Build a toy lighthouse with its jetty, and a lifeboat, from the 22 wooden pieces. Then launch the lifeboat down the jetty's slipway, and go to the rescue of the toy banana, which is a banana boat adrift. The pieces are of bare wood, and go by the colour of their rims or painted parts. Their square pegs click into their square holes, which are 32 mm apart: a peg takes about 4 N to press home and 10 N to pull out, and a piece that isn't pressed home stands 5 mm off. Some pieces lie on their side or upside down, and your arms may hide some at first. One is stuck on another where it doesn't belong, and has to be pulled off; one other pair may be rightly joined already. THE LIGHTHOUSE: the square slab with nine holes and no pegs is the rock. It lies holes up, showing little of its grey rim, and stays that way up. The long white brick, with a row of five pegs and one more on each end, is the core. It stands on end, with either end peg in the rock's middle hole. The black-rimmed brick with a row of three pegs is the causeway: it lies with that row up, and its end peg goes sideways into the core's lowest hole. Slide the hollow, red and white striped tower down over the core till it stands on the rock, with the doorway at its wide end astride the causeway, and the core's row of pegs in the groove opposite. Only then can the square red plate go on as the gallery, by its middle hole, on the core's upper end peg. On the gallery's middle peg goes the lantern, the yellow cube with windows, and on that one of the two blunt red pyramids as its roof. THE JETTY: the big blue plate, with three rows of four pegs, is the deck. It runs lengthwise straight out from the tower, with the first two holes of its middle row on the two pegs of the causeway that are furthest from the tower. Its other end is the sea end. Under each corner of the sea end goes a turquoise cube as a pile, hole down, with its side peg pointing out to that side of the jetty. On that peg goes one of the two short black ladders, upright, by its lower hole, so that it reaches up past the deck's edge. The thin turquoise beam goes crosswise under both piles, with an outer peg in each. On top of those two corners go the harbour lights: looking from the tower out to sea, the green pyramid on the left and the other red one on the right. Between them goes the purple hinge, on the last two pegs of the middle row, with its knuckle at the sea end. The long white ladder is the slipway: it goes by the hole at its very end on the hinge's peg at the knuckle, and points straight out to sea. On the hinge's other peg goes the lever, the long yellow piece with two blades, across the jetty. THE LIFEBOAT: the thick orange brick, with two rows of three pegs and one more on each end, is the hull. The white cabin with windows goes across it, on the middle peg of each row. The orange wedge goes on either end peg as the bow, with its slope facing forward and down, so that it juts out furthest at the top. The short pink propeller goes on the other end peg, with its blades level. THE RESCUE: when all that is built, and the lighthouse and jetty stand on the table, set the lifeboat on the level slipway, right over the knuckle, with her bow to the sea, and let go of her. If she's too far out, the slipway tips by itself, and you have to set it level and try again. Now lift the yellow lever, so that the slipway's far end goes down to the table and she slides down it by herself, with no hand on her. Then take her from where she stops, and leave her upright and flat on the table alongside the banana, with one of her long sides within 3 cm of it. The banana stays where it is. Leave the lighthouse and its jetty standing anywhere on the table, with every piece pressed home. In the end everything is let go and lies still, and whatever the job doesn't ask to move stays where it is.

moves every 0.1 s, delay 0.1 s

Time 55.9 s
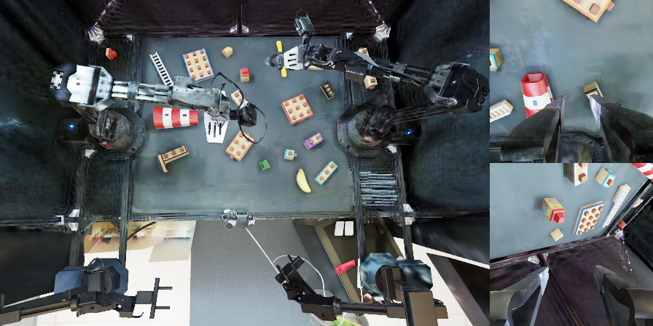C579 R523713387430562536429445456052 L471715321485599502498502400020

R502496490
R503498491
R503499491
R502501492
